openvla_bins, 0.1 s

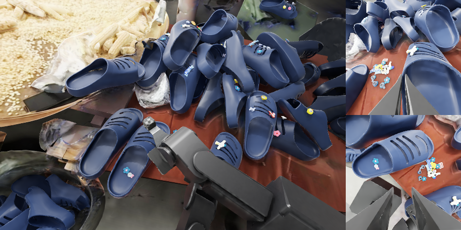R -27 123 520, -25 35 90, 74 -53 41, 39. L 113 160 592, 26 -48 84, 86 51 2, 6. Camera 645, 12 -52 -85

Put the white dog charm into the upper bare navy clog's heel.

144 120 135 120 138 144 132 128 128 128 128 128 128 0
